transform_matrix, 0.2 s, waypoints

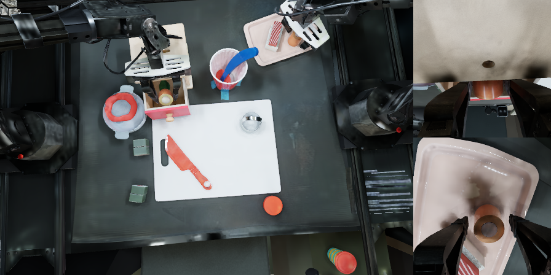R 253 -290 25, 17 -23 -96, -84 -54 -2, 52. L 75 105 87, -40 -2 -92, 7 -100 -1, 38. Camera -119 9 706, 13 -1 -99, -7 -100 0
right matrix: 0.514 -0.840 0.170 0.253 -0.809 -0.542 -0.229 -0.290 0.285 -0.020 -0.958 0.025; gripper: 0.052
left matrix: 0.915 0.073 -0.396 0.075 0.072 -0.997 -0.018 0.105 -0.396 -0.012 -0.918 0.087; gripper: 0.038

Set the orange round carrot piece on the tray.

right matrix: 0.519 -0.838 0.168 0.252 -0.807 -0.545 -0.229 -0.287 0.283 -0.017 -0.959 0.038; gripper: 0.053
left matrix: 0.961 0.075 -0.266 0.075 0.073 -0.997 -0.018 0.106 -0.266 -0.002 -0.964 0.076; gripper: 0.000
